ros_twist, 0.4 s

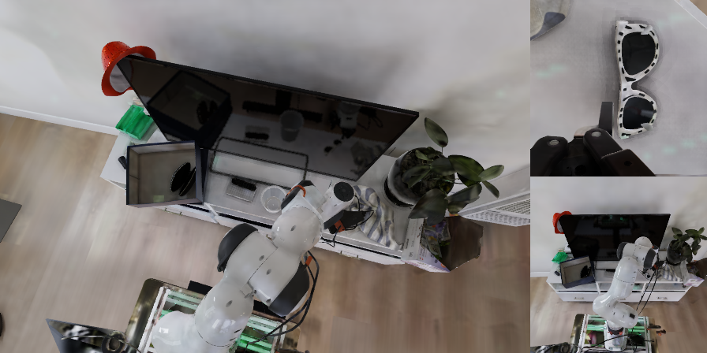R 546 -305 112, -1 -2 -100, -65 76 -1, 64. Camera 253 -111 1329, 30 8 -95, 27 -96 0

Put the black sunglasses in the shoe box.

twist: {linear: {x: 0.001, y: -0.004, z: -0.033}, angular: {x: 0.00, y: 0.00, z: -0.03}}
gripper: {position: 0.064}
